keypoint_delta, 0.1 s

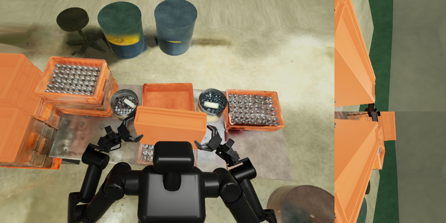R 173 899 274, -75 -3 66, 66 5 75, 107. L -147 898 311, 87 -4 48, 48 -4 -88, 107. Camera 1315, 0 92 40, 100 0 0

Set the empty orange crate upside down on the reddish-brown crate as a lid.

R498486528499507493494517496 L509486526501507490508520493
